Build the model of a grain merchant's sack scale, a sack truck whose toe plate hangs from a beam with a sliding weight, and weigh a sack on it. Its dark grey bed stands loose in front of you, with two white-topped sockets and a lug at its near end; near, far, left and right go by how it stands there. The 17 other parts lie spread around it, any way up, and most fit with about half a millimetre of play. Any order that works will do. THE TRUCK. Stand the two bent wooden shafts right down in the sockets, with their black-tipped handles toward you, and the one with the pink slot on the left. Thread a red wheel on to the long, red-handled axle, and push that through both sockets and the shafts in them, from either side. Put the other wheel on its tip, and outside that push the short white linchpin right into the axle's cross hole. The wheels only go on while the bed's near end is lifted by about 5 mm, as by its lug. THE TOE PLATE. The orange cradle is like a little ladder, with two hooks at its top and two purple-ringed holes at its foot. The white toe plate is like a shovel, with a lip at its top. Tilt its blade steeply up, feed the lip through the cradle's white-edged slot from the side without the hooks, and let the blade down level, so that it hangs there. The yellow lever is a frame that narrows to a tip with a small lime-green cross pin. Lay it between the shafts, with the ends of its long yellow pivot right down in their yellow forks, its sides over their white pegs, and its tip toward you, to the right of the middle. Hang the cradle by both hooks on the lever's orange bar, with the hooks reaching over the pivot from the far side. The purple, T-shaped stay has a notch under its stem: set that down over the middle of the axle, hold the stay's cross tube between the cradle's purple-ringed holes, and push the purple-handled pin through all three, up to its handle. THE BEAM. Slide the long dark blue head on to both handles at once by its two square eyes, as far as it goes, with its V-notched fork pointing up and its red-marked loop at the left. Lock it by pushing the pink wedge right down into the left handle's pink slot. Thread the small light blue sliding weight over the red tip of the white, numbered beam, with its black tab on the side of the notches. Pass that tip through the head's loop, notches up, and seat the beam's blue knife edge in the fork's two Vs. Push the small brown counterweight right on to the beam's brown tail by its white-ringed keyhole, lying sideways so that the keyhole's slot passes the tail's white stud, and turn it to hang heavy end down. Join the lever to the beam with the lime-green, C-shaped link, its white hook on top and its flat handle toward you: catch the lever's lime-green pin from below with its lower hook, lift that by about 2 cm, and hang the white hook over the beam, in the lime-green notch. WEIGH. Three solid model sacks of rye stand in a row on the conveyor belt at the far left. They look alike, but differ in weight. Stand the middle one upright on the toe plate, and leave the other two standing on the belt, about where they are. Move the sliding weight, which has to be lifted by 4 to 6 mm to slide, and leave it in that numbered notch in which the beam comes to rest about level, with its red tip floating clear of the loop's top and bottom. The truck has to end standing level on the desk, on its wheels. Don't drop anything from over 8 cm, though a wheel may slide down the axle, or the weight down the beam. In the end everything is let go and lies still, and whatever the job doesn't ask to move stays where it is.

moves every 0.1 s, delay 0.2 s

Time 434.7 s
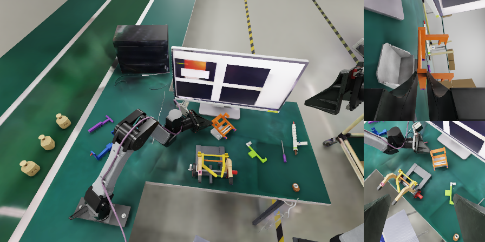C553 R592604347438547562577523560087 L535702394590507543517404480011

L504499496
L503499497
L502497499
L501497501
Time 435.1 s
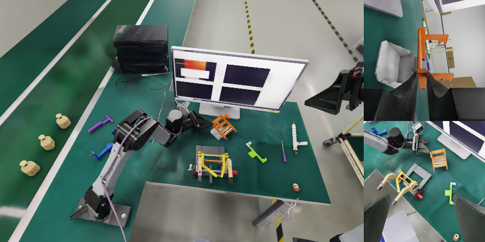C553 R592604347438547562577523560087 L536703393591507541516403480011

L501497501
L501497502
L501497502
L501498501
hold
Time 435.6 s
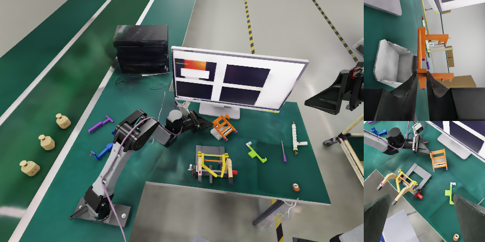C553 R592604347438547562577523560087 L536702393591506541516404479011

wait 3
L499502500
L499503500
L499504499499500501490
L498505500
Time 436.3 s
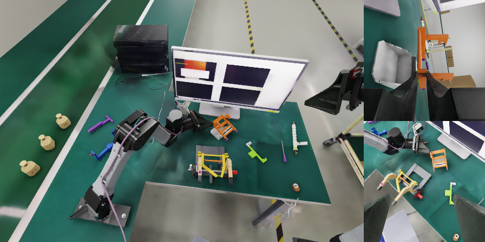C553 R592604347438547562577523560087 L536702393591505541515404479011

L498505500
L498507500498500501490
L498509500
L498509501
L498508501498499501490
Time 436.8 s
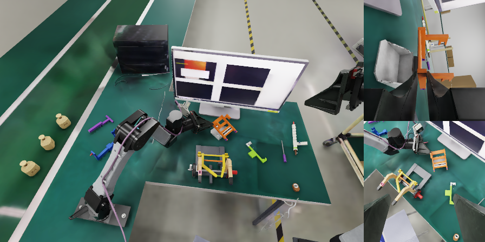C553 R592604347438547562577523560087 L536704393591506541516403479011

L498504501
L498501502
L498501502
L498501502
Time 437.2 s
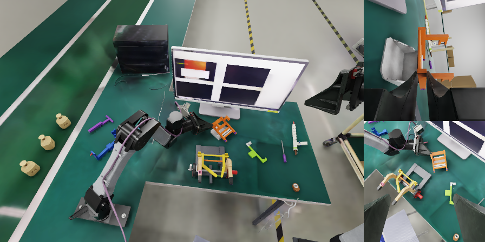C553 R592604347438547562577523560087 L536706392591507540516403481011

L498501502
L498501502
L498501502
L498501501
L499501501
L498501501
hold
L499502501501500501490
L499503501502501500490
L502500499506501504490
L504498496509501507490
L504492497513500510490
L504488496516500513490
L505487494519500515490
L505487494520500515490
